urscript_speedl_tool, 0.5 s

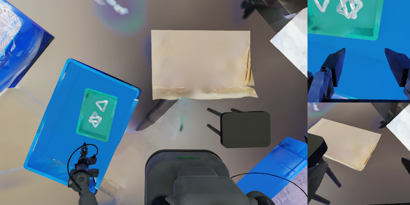R 858 1073 -255, -38 57 73, 89 0 45, 101. L -402 1335 -412, -20 92 34, -29 28 -92, 57. Camera 1615, 3 99 -10, 100 -3 0

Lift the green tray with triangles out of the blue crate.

speedl(in_tool([0.000, 0.000, 0.000, 0.00, 0.00, 0.00]), a=5) # right
rq_move(0) # right
speedl(in_tool([0.041, 0.041, 0.136, 0.01, 0.00, 0.00]), a=5) # left
rq_move(114) # left
